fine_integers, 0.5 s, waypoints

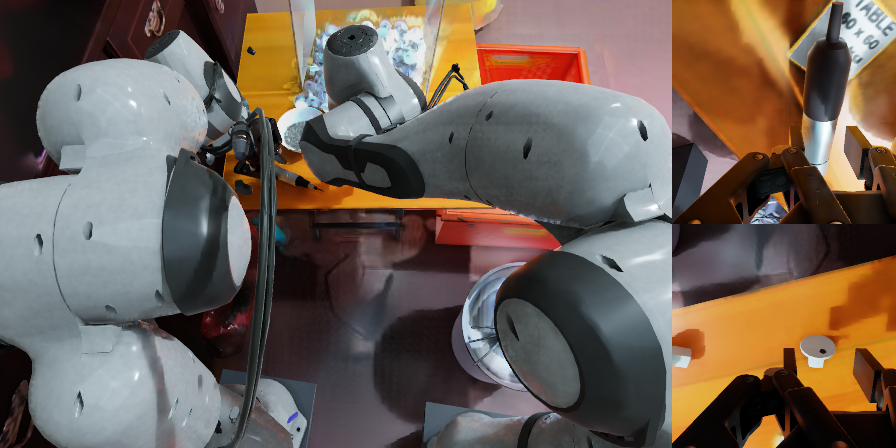R 493 73 548, -1 0 -100, 12 99 -1, 49. L 497 256 522, -5 -34 -94, 95 -30 6, 38. Camera 65 1 1310, 37 12 -92, 15 -99 -7
49291,7260,54849,-1843,-31272,78,4876,49698,25572,52205,23170,16887,-3602,3768

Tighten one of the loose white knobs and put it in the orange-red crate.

49456,7222,50638,-1939,-31361,49,4896,49438,25437,50567,23182,16903,-3594,3769
